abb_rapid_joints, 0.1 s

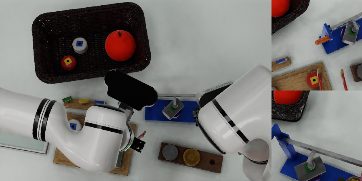R joints 118 115 -60 114 167 53 211, 332 -124 89, 47 18 -86, 36 -93 0, 28. L joints -71 -91 -38 -115 -63 85 104, 246 63 162, 15 -8 -98, -45 -89 0, 46. Camera 93 41 1025, 29 0 -96, 1 -100 0
T_ROB_R: MoveAbsJ [118.5,114.7,-60.1,113.7,167.1,52.9,211.3], vmax, fine, tool0;
T_ROB_R: g_MoveTo 27.9;
T_ROB_L: MoveAbsJ [-70.7,-90.7,-38.0,-114.6,-62.8,85.4,104.0], vmax, fine, tool0;
T_ROB_L: g_MoveTo 46.0;

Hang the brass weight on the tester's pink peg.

T_ROB_R: MoveAbsJ [117.1,115.6,-60.5,112.7,167.3,53.2,211.1], vmax, fine, tool0;
T_ROB_R: g_MoveTo 0.0;
T_ROB_L: g_MoveTo 44.6;
